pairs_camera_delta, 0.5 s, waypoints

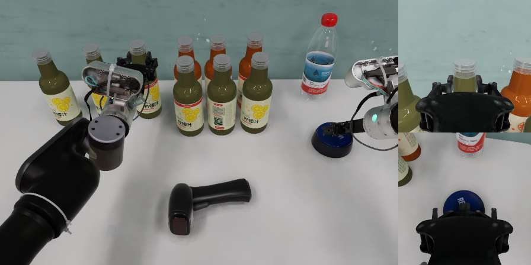R 302 -8 711, -6 6 100, 99 -14 7, 0. L -133 -162 733, 9 -72 68, 100 4 -9, 36. Camera 588, -4 -68 -73

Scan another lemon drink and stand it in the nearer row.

L: position x=+54 y=+54 z=-162 rotation rx=+1.3 ry=+5.4 rz=+5.7 grip=-36
